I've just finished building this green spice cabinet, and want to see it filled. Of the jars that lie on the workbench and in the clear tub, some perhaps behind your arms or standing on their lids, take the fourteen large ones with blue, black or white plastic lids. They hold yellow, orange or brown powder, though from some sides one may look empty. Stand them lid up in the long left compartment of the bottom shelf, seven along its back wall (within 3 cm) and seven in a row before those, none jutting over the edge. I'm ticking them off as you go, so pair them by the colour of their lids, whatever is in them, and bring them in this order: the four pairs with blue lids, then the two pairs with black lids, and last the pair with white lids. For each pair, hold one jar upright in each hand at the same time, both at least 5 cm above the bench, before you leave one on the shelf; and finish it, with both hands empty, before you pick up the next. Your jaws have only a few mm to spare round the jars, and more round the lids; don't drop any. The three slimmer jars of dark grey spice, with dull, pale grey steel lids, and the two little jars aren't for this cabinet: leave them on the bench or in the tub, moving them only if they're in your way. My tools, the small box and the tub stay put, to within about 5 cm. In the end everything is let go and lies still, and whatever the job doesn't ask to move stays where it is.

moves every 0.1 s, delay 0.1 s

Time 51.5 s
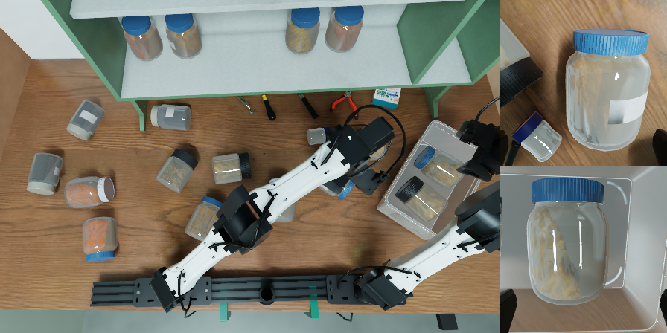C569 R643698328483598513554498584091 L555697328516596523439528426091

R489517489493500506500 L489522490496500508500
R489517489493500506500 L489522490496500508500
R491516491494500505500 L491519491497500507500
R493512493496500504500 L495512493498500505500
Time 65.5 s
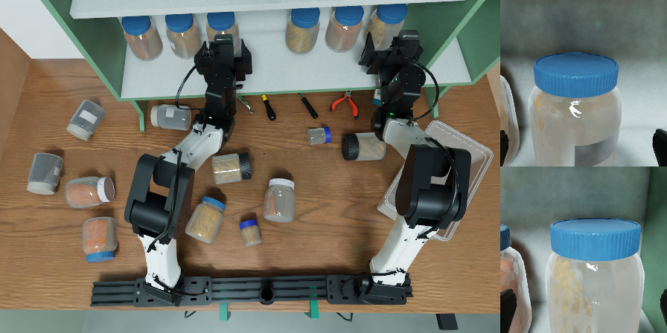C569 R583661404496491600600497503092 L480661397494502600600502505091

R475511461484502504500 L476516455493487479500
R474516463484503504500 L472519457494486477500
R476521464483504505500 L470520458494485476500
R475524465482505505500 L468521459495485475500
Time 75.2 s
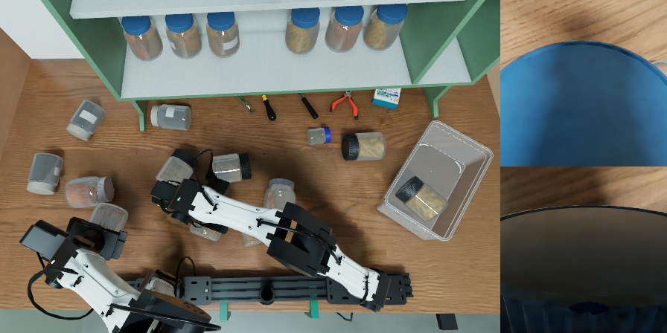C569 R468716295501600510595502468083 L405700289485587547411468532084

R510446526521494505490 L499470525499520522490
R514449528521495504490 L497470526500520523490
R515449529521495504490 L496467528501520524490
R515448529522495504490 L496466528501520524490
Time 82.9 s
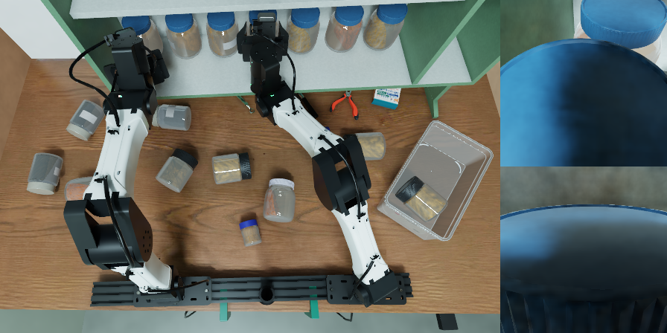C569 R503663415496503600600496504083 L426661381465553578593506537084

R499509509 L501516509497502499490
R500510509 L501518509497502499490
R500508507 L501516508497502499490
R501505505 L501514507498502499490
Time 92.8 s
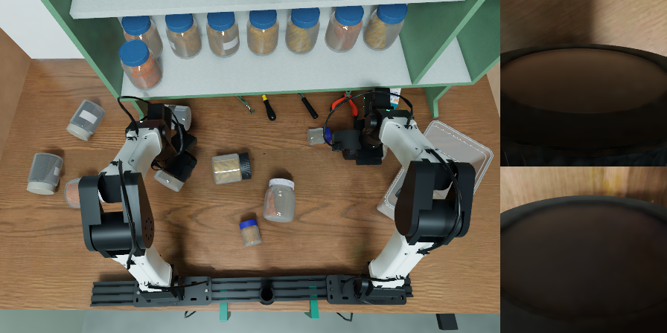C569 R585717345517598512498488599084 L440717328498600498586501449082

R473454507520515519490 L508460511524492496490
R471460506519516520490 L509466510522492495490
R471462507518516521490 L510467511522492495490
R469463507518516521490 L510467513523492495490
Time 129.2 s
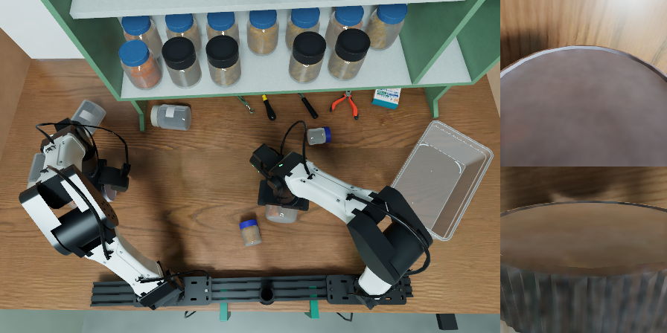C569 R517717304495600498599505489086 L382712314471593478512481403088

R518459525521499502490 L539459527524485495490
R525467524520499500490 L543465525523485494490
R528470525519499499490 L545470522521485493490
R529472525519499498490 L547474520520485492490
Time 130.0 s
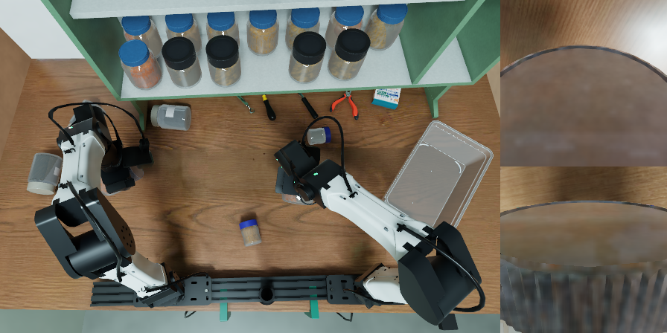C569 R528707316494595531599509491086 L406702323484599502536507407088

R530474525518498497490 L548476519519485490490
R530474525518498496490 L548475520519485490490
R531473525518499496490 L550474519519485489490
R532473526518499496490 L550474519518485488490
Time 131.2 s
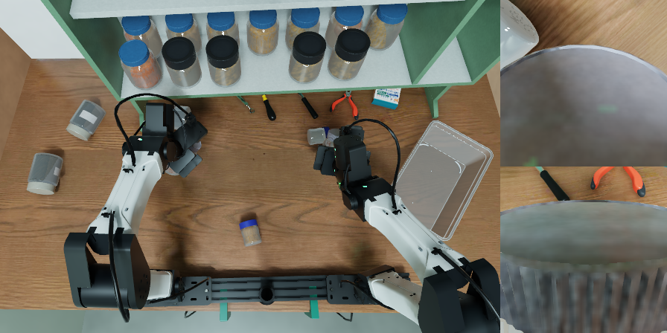C569 R553699337499572570600507494086 L447697337498592538568529433088

R527469521518498496490 L545470514517485487490
R527468521518498496490 L543470514517485487490
R527468520517498496490 L542469514518485487490
R526468520517497495490 L540468513518484486490
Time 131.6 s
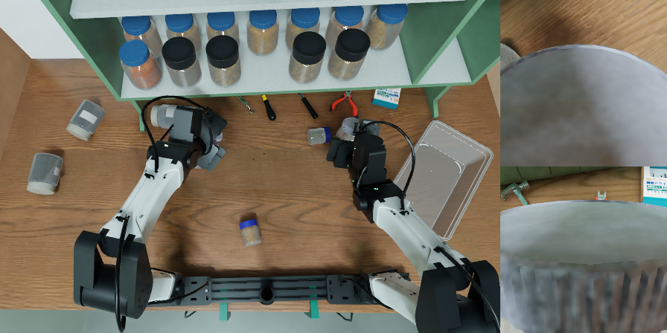C569 R563695344502558582600506494086 L464695342503585552578530446088

R525470521517497495490 L540467513518484486490
R524473520516497495490 L540466513518484486490
R524475519516497495490 L539467514518484486490
R523472518516497495490 L537470514517483486490
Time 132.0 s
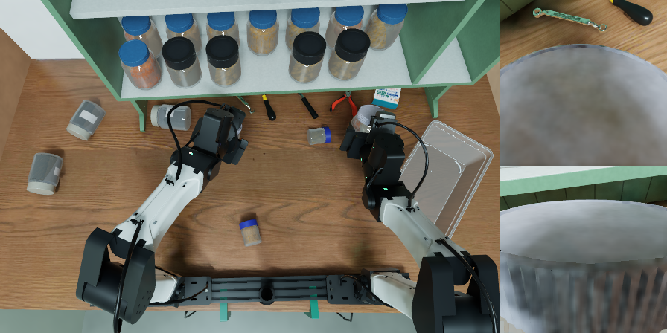C569 R572689351504542591600504494086 L479690346505575566587529460088

R522470518517497495490 L536471515517483486490
R521467517517497495490 L536466516518482485490
R520466517517497495490 L536458518520482485490
R518463516516497495490 L535448520522482483490
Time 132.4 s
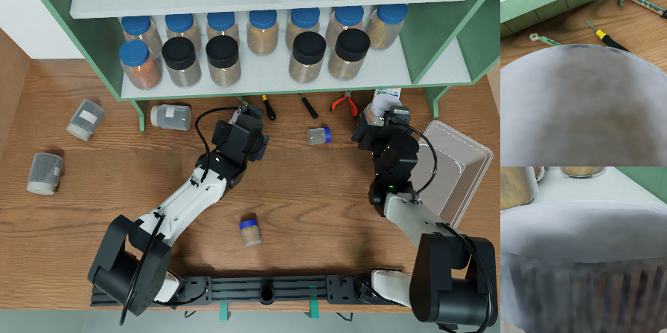C569 R579683357505527596600502494086 L492690348503567575594525475088

R516458516517497495490 L534439521524482482490
R513451516517497495490 L529433520524482482490
R512443516517497495490 L525430518523483483490
R508437516515497495490 L517427516520485485490
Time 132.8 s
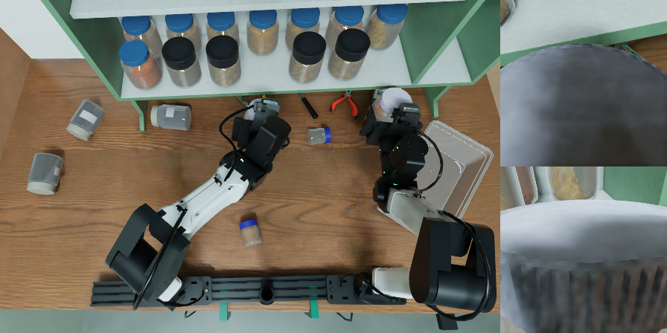C569 R584680360505517598600501495086 L503683354499553585598517491088

R507433515514498495490 L511424514517488487490
R505437511511498496490 L505428511513492490490
R504439507511499496490 L502434507510495492490
R504440504512499496490 L502448504509497493490
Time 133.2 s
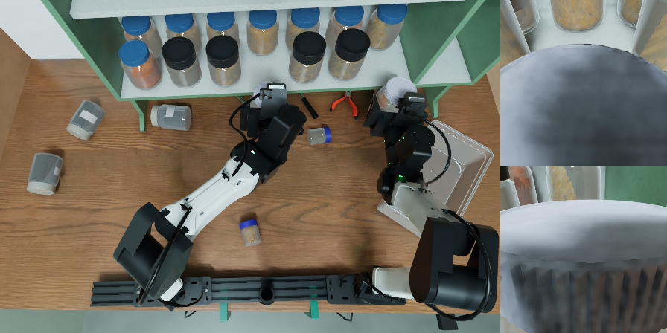C569 R584675364503516599600501497086 L507671358494545589599511501088

R505442503513500495490 L503457502509498493490
R505446502513500495490 L502461501508498493490
R505450502512500496490 L502462501508498493490
R505451502512500496490 L502462501508498493490
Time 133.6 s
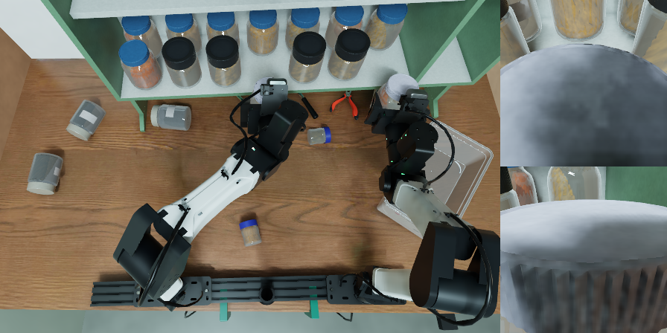C569 R585672364503515599600501497086 L507669358493545589599511502088

R505450502512500496490 L503461501508498493490
R504455502511499496490 L501466501507498494490
R503470501508499497490 L500474499505499496490
R501490500503499499490 L500484497503500497490
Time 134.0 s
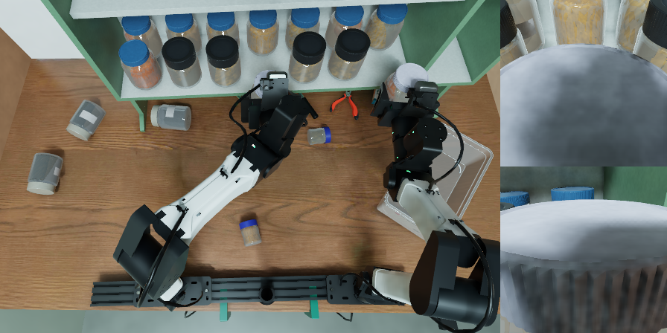C569 R586661365503506600600498497086 L508663360493541591600508504088

R499502501 L501488497503500498490
R499504501 L501492498
R500504501 L501496499
R500504501
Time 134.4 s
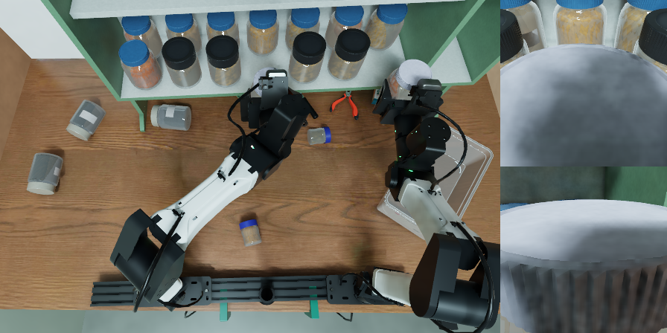C569 R586659365503504600600498497086 L508660359493539592600506505088

R500504500
R500504500
R500504500
R500504500
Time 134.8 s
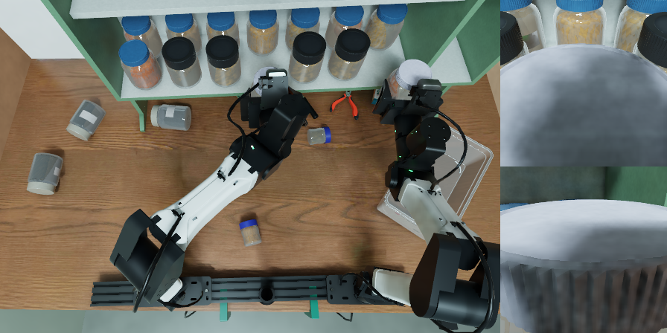C569 R586659365503504600600498498086 L508659359493539592600505505088

R500504500
R500504500
R497504509 L497501509
R495504517499499500490 L493500518500499499490
R496503528 L494500529
R495497536 L494503540500500498490
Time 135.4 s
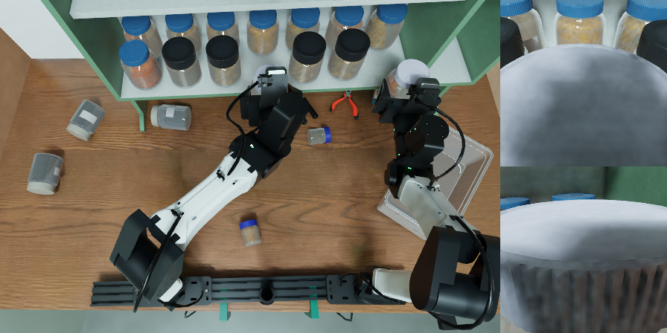C569 R586661368502506600600498498086 L507657361494537593600503506088

R494493539 L498514545
R494493540 L501523544496503502490
R496494536 L504527540495504503490
R496496532 L504524537495504503490
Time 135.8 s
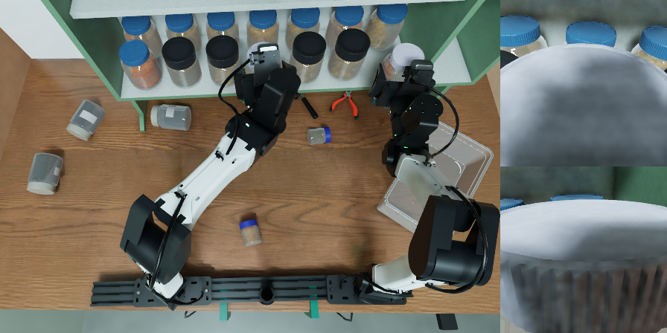C569 R585662380501505600600498499086 L505654373492534594600499509088

R497499526 L505521532496504502490
R497502523 L505522527496504502490
R498504520 L505525523496504503490
R498504518 L505528521495504503490
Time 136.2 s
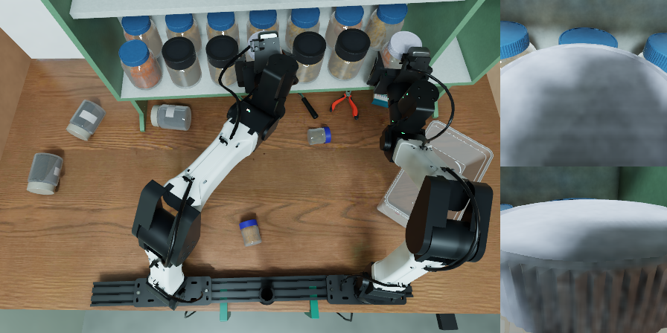C569 R586662389501505600600498499086 L505655381493534594600499508088

R498503514500501500490 L505528519495503503490
R498502512 L504526517496503502490
R498501511 L504525515496503502490
R498501510501502499490 L503525514496503502490
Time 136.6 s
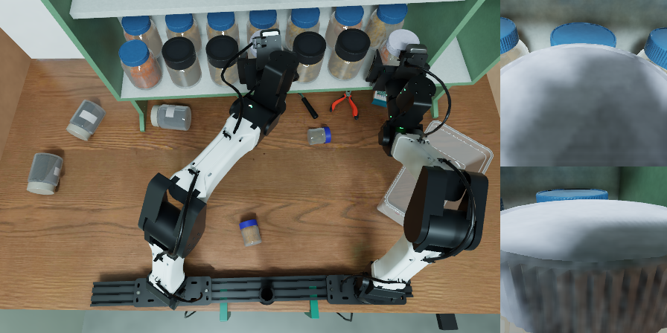C569 R587665392502506600600498498086 L506657384494535594600500507088

R498500509 L503525514496503502490
R497500509 L502525515496503502490
R496499509 L501526515496502502490
R495501509 L501526514497502502490
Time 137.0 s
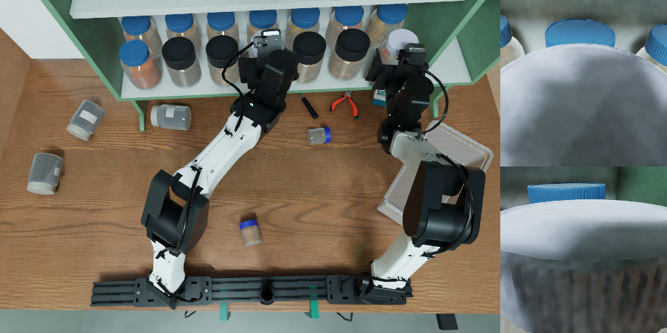C569 R588667394503506600600498497086 L507659386494535594600499506088

R495501507 L501525512497502502490
R494501506 L501524510496502503490
R494501504 L500524509495502503490
R494501504 L500524509495502503490
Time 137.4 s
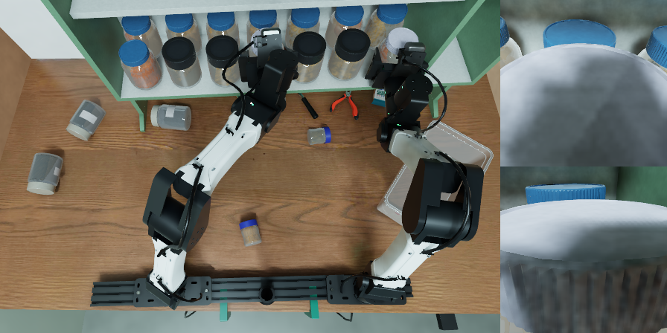C569 R588667395503505600600497497086 L507659387495534594600499506088

R494501504 L500523509495502503490
R494501504 L500523509496502503490
R495501503 L500521506496502502490
R497501502 L501514503497502501490
L501506501
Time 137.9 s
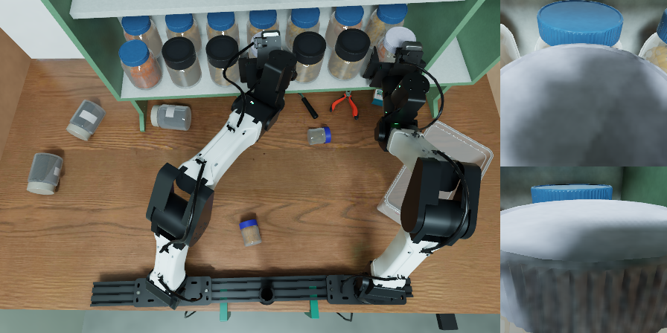C569 R586667396503505600600497497086 L507664389495537593600501505088

hold
hold
hold
hold
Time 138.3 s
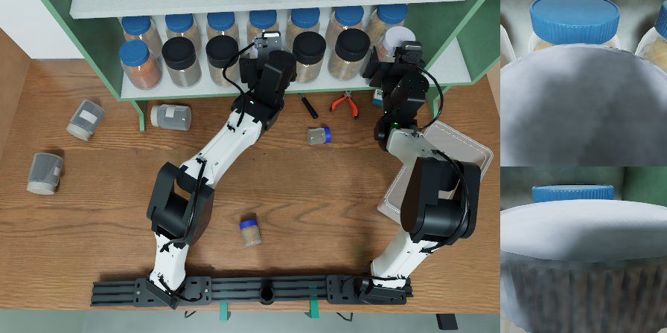C569 R586667396503504600600497497086 L507665389496537593600501504088

R500501500499500500514 L499501499500500500514
R500501500499500500507 L499501499500500500505
R500499491500500500505 L501499490
R499504481 L501500480
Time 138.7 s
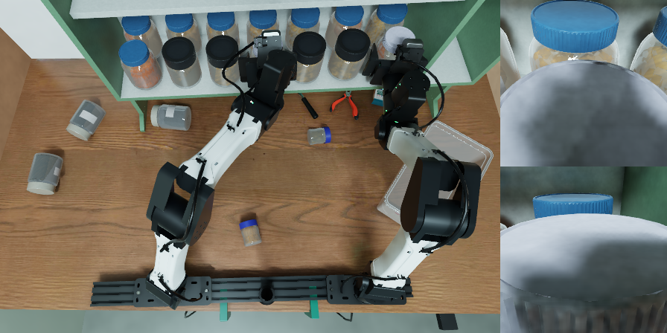C569 R586665397503503600600497497091 L507664390497536593600500504091

R498508468497500501500 L501501468
R497508459497500501500 L500502460
R497503455 L501500456
R498501454497500501500 L501500455
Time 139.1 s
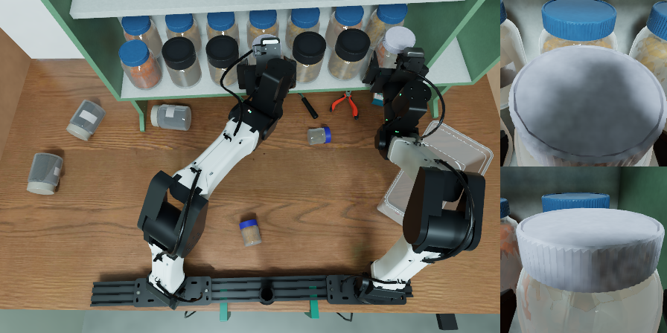C569 R585664389503502600600497497091 L507663382497536593600501503091

R500497457497500501500 L501495458498498500500
R502492459497499501500 L500491461498498500500
R505489462496499501500 L500486463498498500500
R508488463496499501500 L500484464498498500500
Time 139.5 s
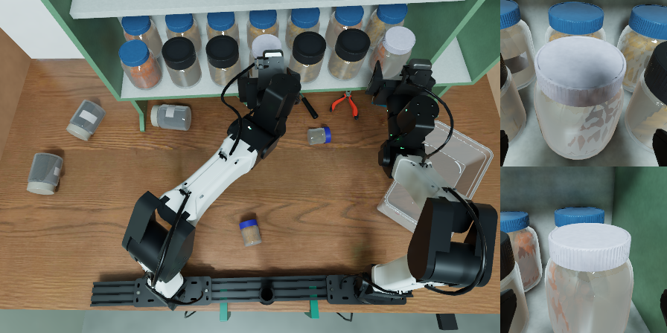C569 R584657377503501600600497497091 L508657370497536593600501503091

R510491468496500501500 L500486469
R508496473496499501500 L500489474
R505508482496499501500 L500496483
R504516488495499501500 L500501489
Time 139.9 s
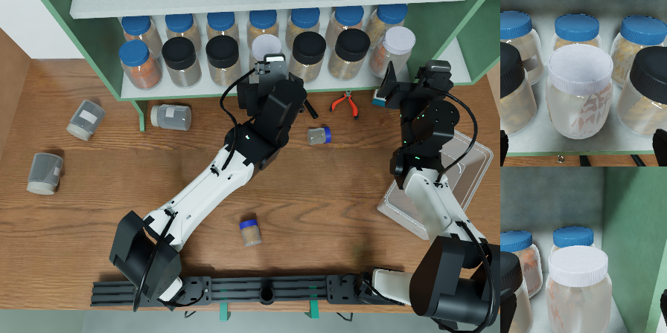C569 R586648369504500600600496496091 L508651362497537593600501503091

R503522492494499501500 L501503493
R503522492494499501500 L501504494
R503522492494499501500 L501504494
R503522492494500501500 L501504494
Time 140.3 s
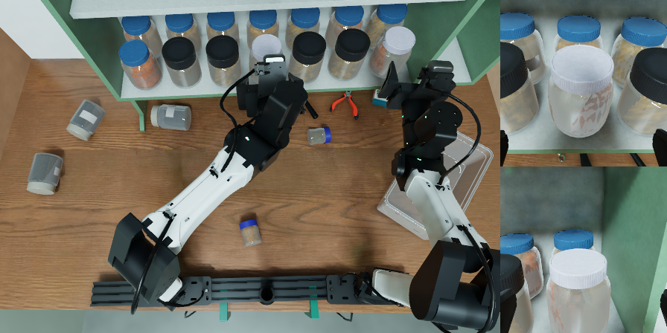C569 R586647369503499600600496497091 L507650361496536593600501504091

R502516495496500501500 L501503495
R501507497 L500503496
R501502498 L500504497
L499505498
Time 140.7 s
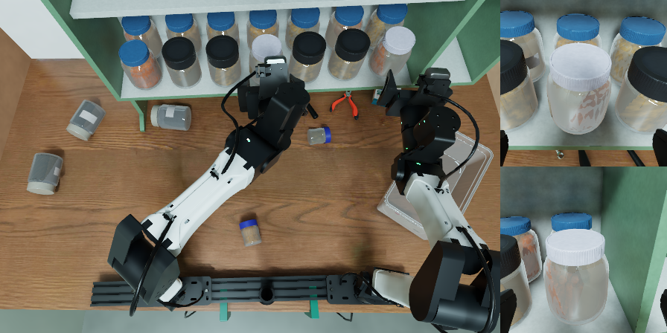C569 R587652367503504600600497497091 L508650360496537593600500504091

L500506499
L500505500
L500503500
L500502500
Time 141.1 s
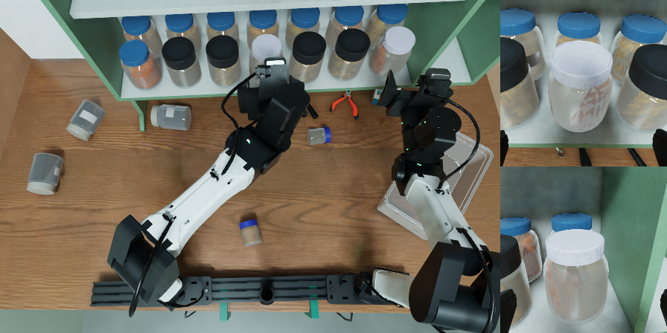C569 R587652367503504600600497497091 L508651360495537593600501505091

hold
hold
hold
hold
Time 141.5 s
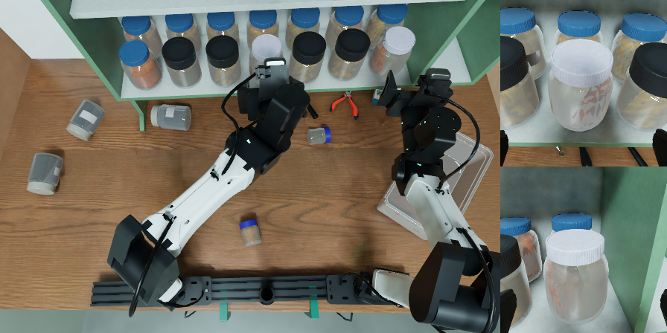C569 R587652367503504600600497497091 L508651360495537593600501505091

hold
hold
hold
hold
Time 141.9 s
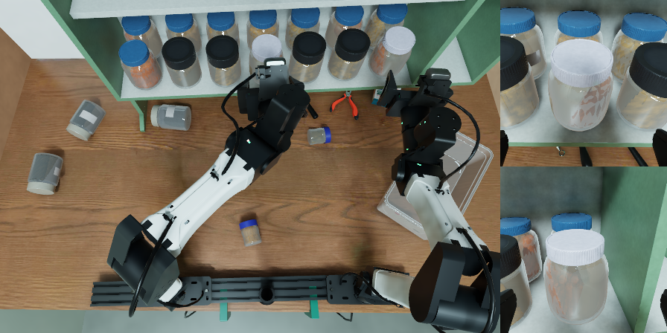C569 R587652367503504600600497497091 L508651360495537593600501505091

hold
hold
hold
hold
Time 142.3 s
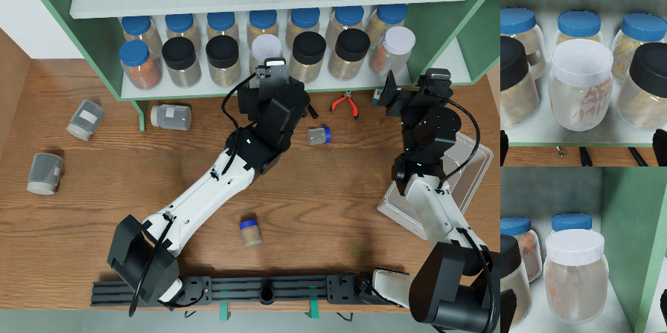C569 R587652367503504600600497497091 L508651360495537593600501505091

hold
hold
hold
hold
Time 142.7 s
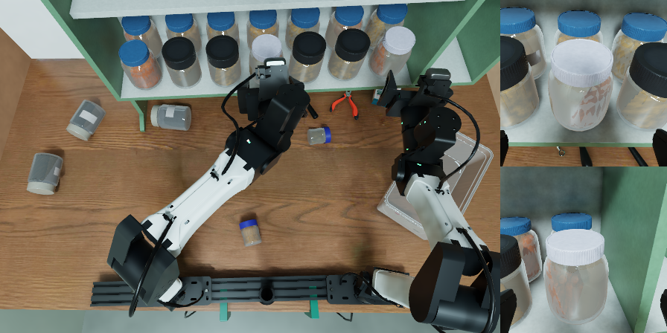C569 R587652367503504600600497497091 L508651360495537593600501505091

done
